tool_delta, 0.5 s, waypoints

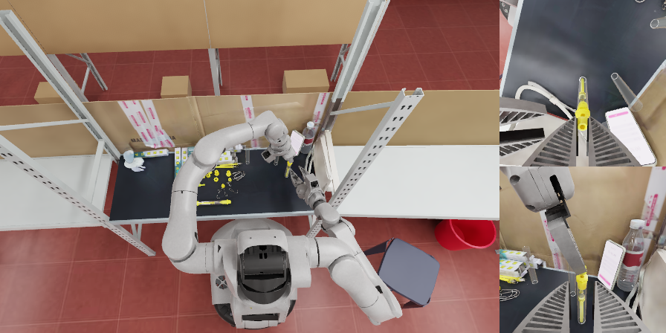R 220 1264 641, -27 42 86, 95 -1 31, 33. L 194 1266 702, 30 94 16, -48 0 88, 14. Camera 1453, 0 89 46, 100 0 0

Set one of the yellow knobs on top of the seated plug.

R500500500500500500502 L500500507500500500495
